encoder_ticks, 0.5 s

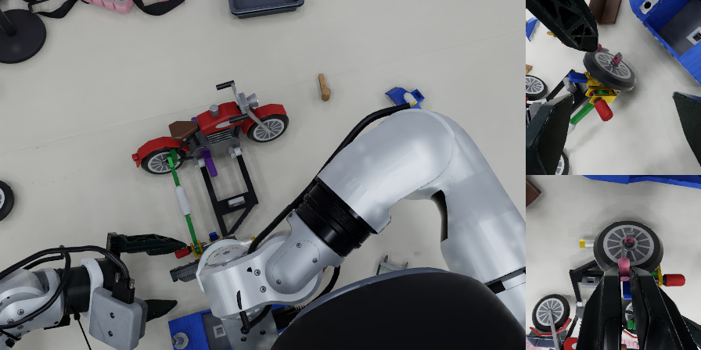R joints -101 -13 93 -20 -18 27 78, 197 62 77, 30 0 -95, -9 100 -2, 7. L joints -27 74 -44 14 -12 -63 -46, 200 130 69, -2 -83 -55, -70 40 -59, 74. Camera 76 54 684, 33 -10 -94, -28 -96 0
903,1899,3105,1815,1841,2351,2931,7,1741,2889,1548,2209,1916,1334,1521,74

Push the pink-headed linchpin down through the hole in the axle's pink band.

874,1921,3128,1846,1879,2357,2888,0,1741,2889,1548,2209,1916,1334,1521,74
